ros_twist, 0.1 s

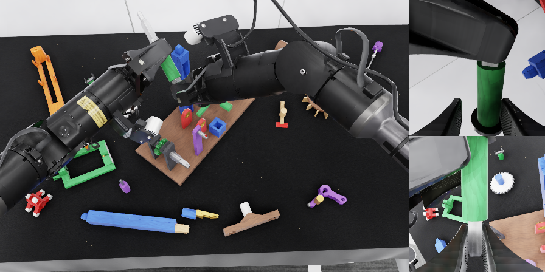R 325 30 257, 31 73 -60, 64 -63 -43, 11. L 365 65 293, 76 -65 -6, 30 43 -85, 34. Camera 2 -3 704, 47 0 -88, -4 -100 -2

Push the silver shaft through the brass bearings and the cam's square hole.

right_twist: {linear: {x: -0.005, y: 0.003, z: 0.001}, angular: {x: 0.00, y: 0.00, z: 0.00}}
right_gripper: {position: 0.000}
left_twist: {linear: {x: -0.093, y: 0.074, z: 0.010}, angular: {x: 0.02, y: 0.02, z: -0.01}}
left_gripper: {position: 0.034}
